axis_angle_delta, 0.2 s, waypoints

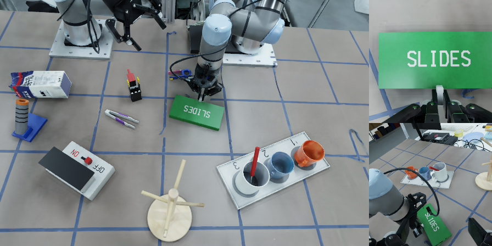R 363 -39 328, 43 66 -62, 67 -69 -27, 88. L 335 133 47, 1 0 -100, -29 -96 0, 11. Camera 881 -1 772, -51 8 -86, 2 100 8

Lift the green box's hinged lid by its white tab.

right position: 0.0 0.0 0.0; rotation: 0.55 -0.79 -0.26 0.1
left position: 1.0 -0.3 2.6; rotation: 0.29 0.96 0.00 15.9; gripper: 0.0
